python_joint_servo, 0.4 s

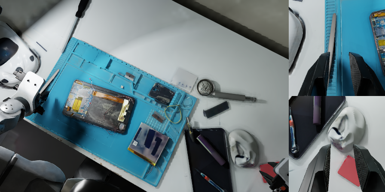R joints -62 -80 86 49 61 -24 78, 268 -298 108, 18 56 -81, 94 -33 -1, 27. L joints -21 115 -89 -20 -92 -23 5, 166 343 51, 57 9 -82, -1 -99 -12, 23. Camera 153 0 861, 17 9 -98, 49 -87 0
right.servo_j([-1.084, -1.398, 1.501, 0.860, 1.064, -0.414, 1.355])
right.gripper.move(0.027)
left.servo_j([-0.370, 2.000, -1.554, -0.355, -1.605, -0.405, 0.089])
left.gripper.move(0.023)

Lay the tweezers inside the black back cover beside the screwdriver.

left.servo_j([-0.369, 2.000, -1.559, -0.341, -1.600, -0.405, 0.084])
